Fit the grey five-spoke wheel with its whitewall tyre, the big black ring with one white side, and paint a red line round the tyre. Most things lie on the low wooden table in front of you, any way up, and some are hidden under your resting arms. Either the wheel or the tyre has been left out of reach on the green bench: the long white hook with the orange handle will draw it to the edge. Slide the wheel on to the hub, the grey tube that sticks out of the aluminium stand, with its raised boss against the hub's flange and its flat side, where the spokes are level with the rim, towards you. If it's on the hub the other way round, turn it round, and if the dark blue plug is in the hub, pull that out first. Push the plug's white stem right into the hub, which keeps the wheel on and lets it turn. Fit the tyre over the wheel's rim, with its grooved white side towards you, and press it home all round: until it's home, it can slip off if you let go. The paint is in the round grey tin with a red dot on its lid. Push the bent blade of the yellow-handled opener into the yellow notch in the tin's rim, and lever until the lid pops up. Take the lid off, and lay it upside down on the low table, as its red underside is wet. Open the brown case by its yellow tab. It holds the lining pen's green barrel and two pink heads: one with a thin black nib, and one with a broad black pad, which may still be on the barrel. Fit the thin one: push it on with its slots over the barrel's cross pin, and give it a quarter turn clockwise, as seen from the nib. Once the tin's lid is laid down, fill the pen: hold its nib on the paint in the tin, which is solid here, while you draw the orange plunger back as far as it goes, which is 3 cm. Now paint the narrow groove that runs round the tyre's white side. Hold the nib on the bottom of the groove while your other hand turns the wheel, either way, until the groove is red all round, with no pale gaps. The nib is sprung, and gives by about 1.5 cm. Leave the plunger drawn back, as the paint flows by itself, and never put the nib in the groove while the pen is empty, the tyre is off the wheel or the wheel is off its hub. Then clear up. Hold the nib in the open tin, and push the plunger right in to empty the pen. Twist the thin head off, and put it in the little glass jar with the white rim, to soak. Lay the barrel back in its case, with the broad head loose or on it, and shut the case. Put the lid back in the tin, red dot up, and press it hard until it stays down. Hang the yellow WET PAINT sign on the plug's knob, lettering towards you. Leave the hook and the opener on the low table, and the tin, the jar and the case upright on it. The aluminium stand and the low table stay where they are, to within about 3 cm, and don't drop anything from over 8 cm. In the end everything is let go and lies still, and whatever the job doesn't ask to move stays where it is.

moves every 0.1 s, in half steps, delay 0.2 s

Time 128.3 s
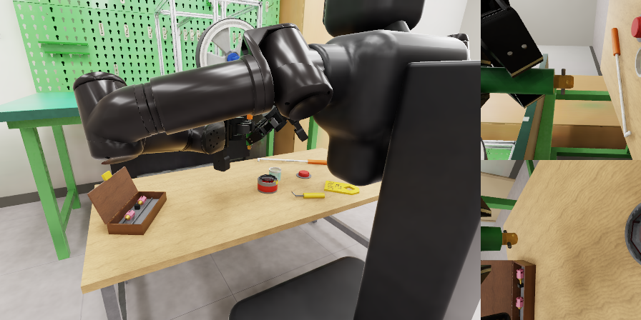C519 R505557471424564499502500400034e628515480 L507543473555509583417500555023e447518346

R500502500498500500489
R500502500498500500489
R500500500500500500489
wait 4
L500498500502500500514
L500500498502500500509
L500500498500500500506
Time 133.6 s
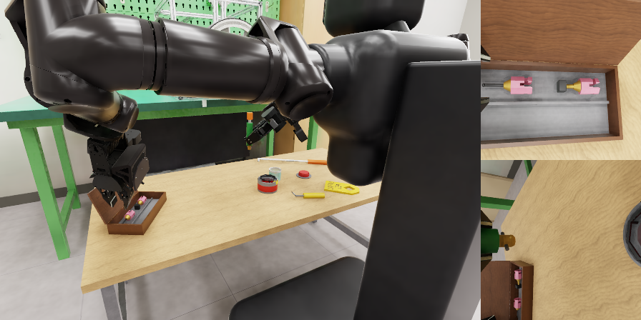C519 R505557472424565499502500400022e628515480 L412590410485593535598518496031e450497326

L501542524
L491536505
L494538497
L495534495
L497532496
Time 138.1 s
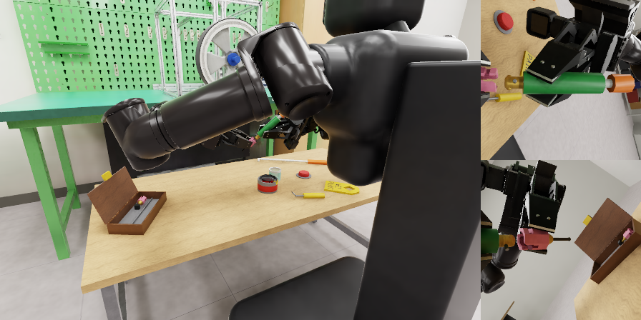C519 R516544453411511455543555428022e650527470 L507556456592539509502518402022e451529366

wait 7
L500498500494506501490
L502494500488512502490
L503488504490510503490
L505486505494506501490
L502492500
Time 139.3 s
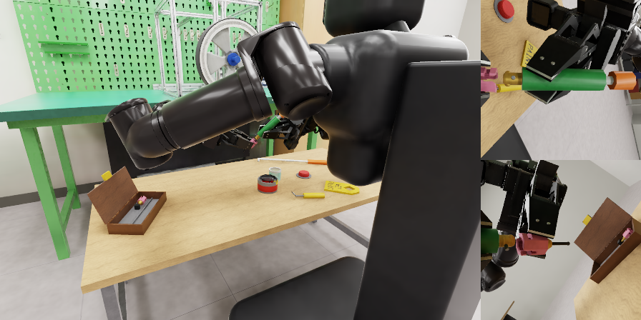C519 R516544453411511455543554428022e650527470 L508556455591540501496512401022e451529368

L500496500
hold
hold
L502496500
L504494501
L506492499
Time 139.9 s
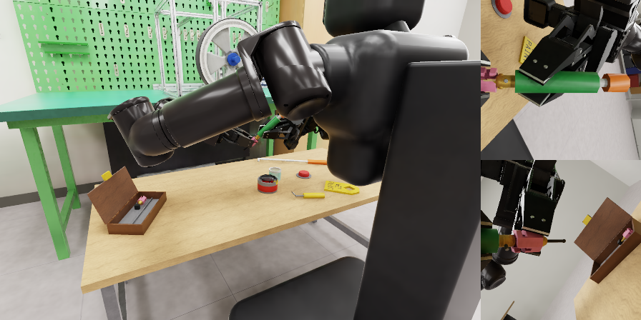C519 R516544453411511455543554428022e650527470 L509555455591541500495510401022e451529370

L506490499
L506490501
L508488501
L510486499
L512484498
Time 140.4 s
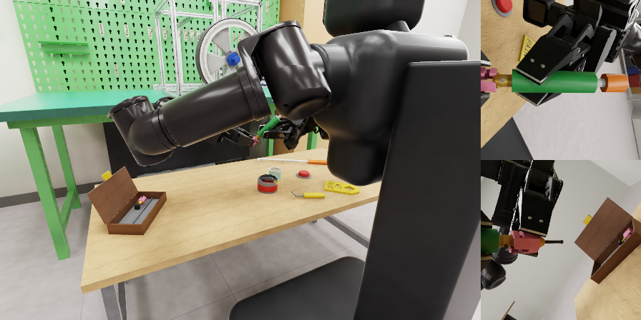C519 R516544453411511455543554428022e650527470 L509554455591541499495509401022e451528370

L511482495
L511482495
L506486497
L508484497
L508484497
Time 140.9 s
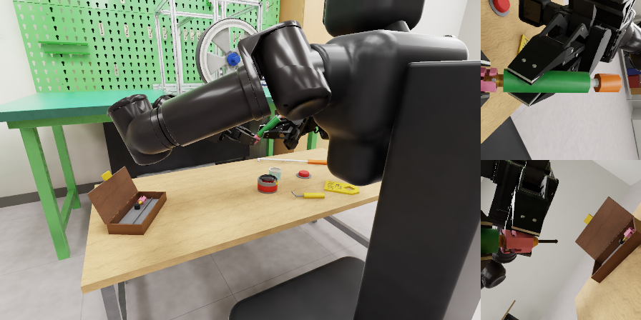C519 R516544453412511454544554428022e650527470 L510553454591541500496509400022e450527369

R499502504 L508486499
R499504504 L508488499
R499504504 L508488499
R499504504 L508488499
R499504504 L508488499
R499504504 L508488499
R499504504 L508488499
R499504504 L508486499506500497490
R499504504 L510486497510496497490
R499504504 L512484498508496497490
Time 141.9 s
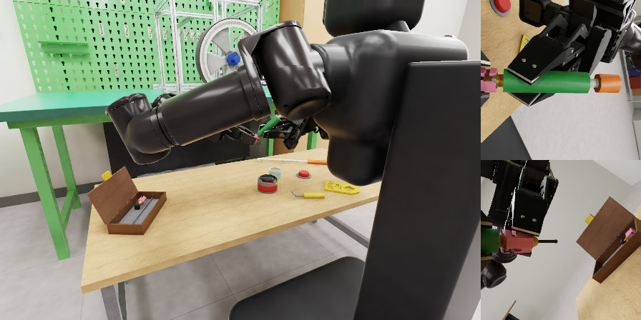C519 R516544453412511454544555428022e650527470 L510552454591542501497510401022e450527368

R500504502 L513484496506500497490
R500504502 L508488497
R500504502 L510486497
R500504502 L510486497
R500504502 L512484498
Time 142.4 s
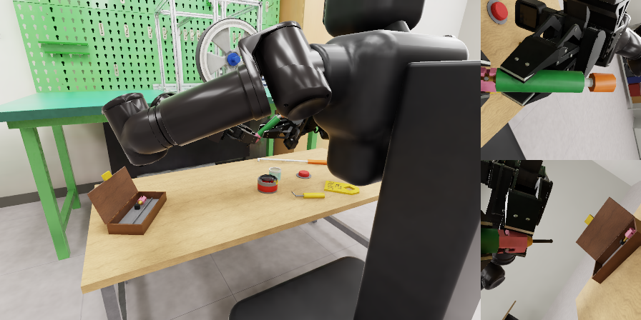C519 R516544453412511454544554428022e650527470 L511551454591541505500513401022e450526366

R499504504 L512484498
R499504504 L512484498
R499504504 L512484498
R499504504 L512484498
R499504504 L512484498
R499504504 L512486498
R499504504 L512486498
R499504504 L512484498
R499504504492510501490 L510486497511494495490
R499504504484518502490 L508488497519486494490
R500506500475524503490 L509492493527480494490
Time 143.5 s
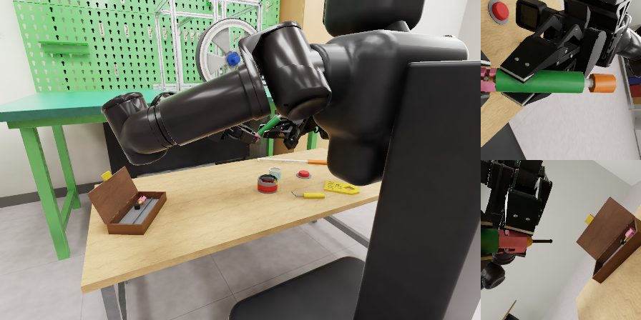C519 R516543454410509457541554426022e651527470 L511551455591541509503515401022e449526363

R502508500469528502490 L509494491531476492490
R503508494467530502490 L512496487531474492490
R503508494467530502490 L512496487531474492490
R503508494467530504490 L512496485531474492490
R503508494467530504490 L512498487531472492490
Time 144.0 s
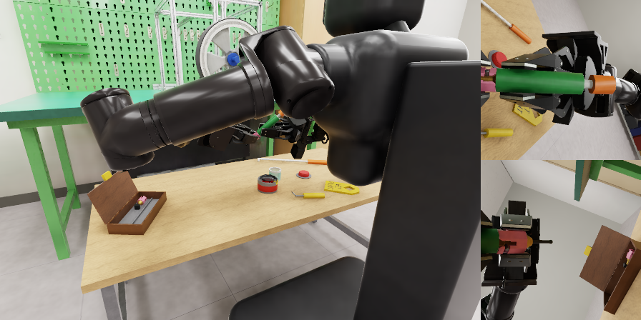C519 R516543455402497481517533407022e655531466 L511550455586530541528540413022e448523349

R503510494467530502490 L514498488529472492490
R501508496467530502490 L514498488529474492490
R501508494471524502490 L514498488525480493490
R501508494477518503490 L513498490519484494490
R501506496488510500490 L511496491511492495490
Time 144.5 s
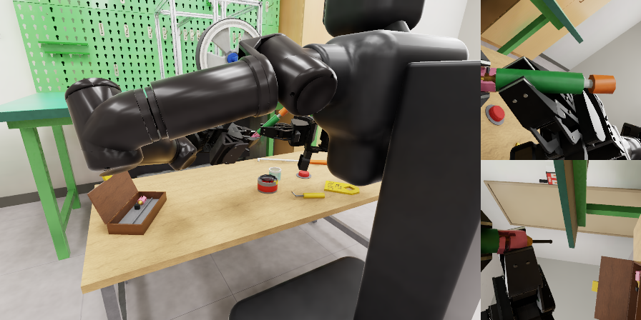C519 R516543455401491510490507401022e656536462 L511551455572512569551559437022e449520339

R501504496 L511492491
L511490493
L511490495
L511488495
L511488495
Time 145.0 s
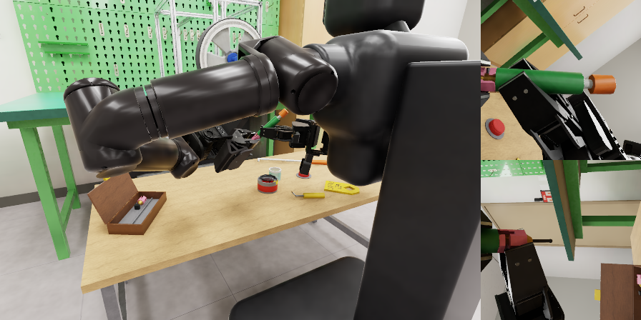C519 R516544454401492514486502401022e656537461 L511551455568509572554561442022e449520337

L511488495
L511490495
R504518513496504487490 L510490497502504498515
R509536525491506475490 L510490497502504498515
R518566547488512452490 L492486483502502498511
R522576561486514438490 L468492467
R523576568487514432490 L481494479485484490500
R521572571487516434490 L500496502471470478500
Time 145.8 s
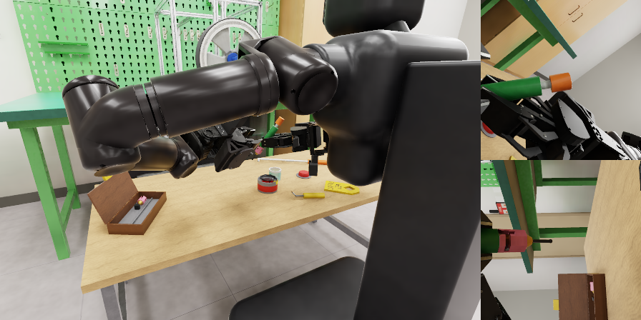C519 R520561463406528521477497403022e655532464 L511549451570507571553561441036e449518336

R510548558491512450490 L541490514460464468505
R502530545496508467490 L553490527452458465505
R499510524500504486490 L567480529454460466500
R497498510 L566472535456460466500
R498496502 L553472527469472474500
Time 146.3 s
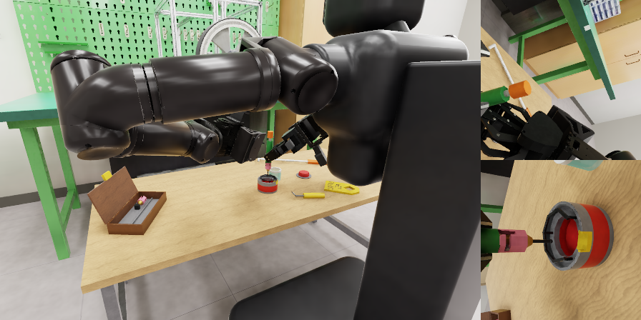C519 R524574474428564525468500405022e646526472 L515550457542523588586519453040e448514336

R498496502 L539468521484482484500
R500496502 L514482516493490493500
L509486507
L500494502
hold
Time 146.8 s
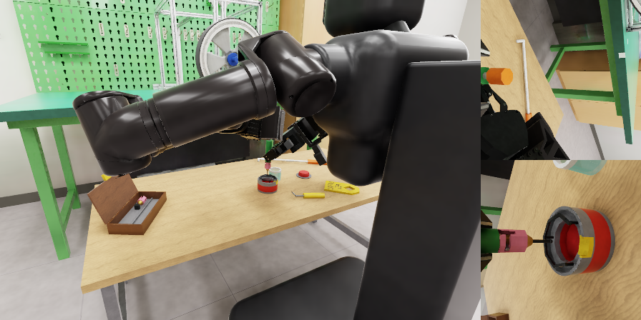C519 R524574474428564525468501405022e646526472 L522547461532533589594499467040e449524346

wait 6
R500516502 L501514506
R500534502500498498490 L503526510
R504548501 L503542510
R502548500 L504546513498498500500
R502546498 L504550513
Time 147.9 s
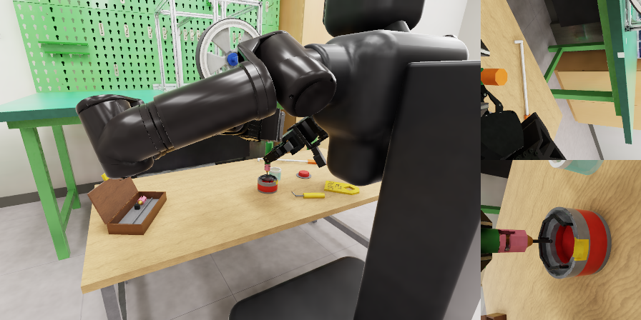C519 R523578475427564525469501405022e646527472 L522549463532532589594501466040e450527347

R502544498 L504548513
R502526498 L506544519496498499500
R502512498 L509538525
R500506498 L512530534
R500504498 L513524542
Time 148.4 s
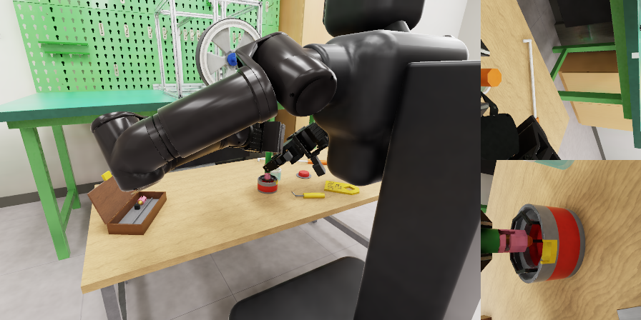C519 R524585475428564525469501405022e645530471 L524559468531534589595500467040e453534351

R500504500 L513518540
R500504500 L511516536
R500504500 L505510521500500500469
R500504498 L501506506500500500469
R502504498 L498504500500498500479
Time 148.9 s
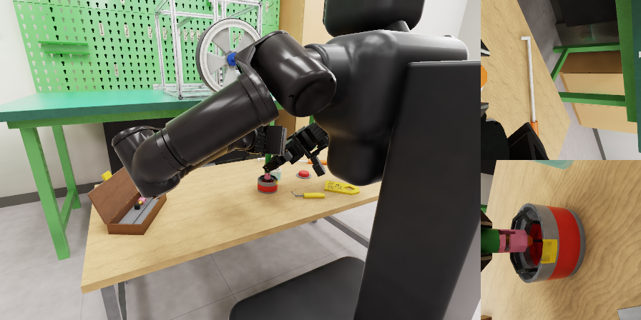C519 R523585475428564525469501405022e645530471 L527563476531534589595500468031e456540358

R500504498 L502504500500500500490
L502502498500500500491
L502502498500500500491
hold
hold
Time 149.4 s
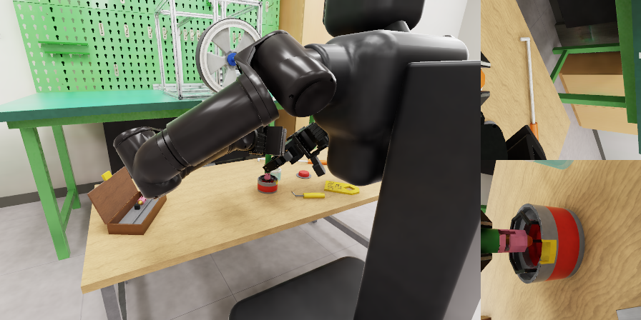C519 R524585475428565525468501405022e645530471 L526563476530534589595500468020e456541359

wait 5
L500494500
L500488500
L502488500
L502484500
L502482500
L502482500
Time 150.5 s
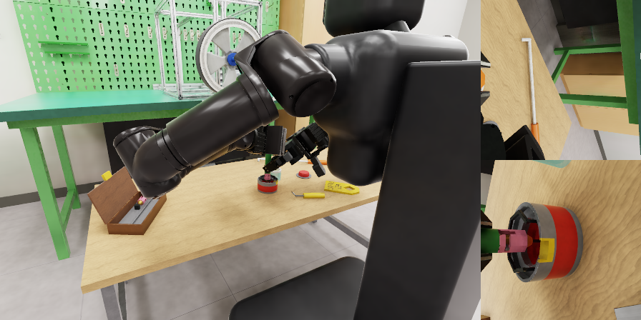C519 R524586475428565524469501405022e645530471 L526563476529534589595500469020e456540359

L502482500
L502480500
L502482500
L502482500
L502480500
